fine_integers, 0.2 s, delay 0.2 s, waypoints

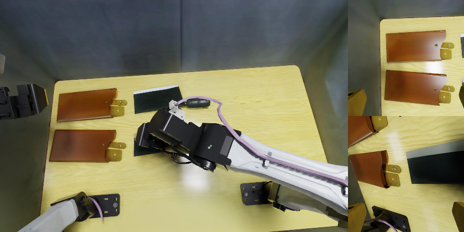R 187 64 142, 20 54 -82, -19 -80 -57, 87. L 277 359 299, 47 1 -89, 2 -100 0, 91. Camera 94 17 697, 28 -2 -96, -7 -100 0
18743,6408,14179,-25188,3221,-1835,8714,27749,35941,29866,-30475,-334,-7522,9122

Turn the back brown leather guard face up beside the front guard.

20025,-813,16721,-26074,3679,-2875,8820,27741,35916,29933,-30501,-313,-7577,9225
